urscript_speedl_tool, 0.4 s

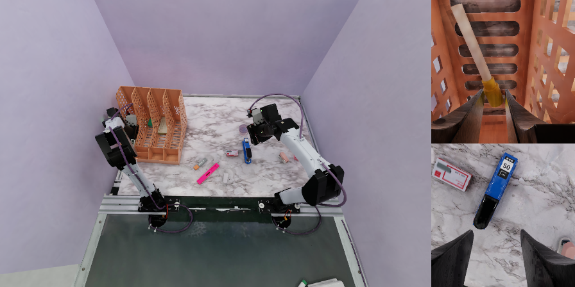R 221 768 476, -26 85 46, 87 0 50, 51. L -463 913 542, 3 94 34, 100 -1 -8, 22. Camera 939, 2 86 50, 100 -2 0

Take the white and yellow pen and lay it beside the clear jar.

speedl(in_tool([0.019, -0.020, 0.005, 0.05, 0.02, 0.14]), a=5) # right
rq_move(103) # right
speedl(in_tool([0.000, 0.000, 0.001, 0.00, 0.01, -0.01]), a=5) # left
rq_move(215) # left
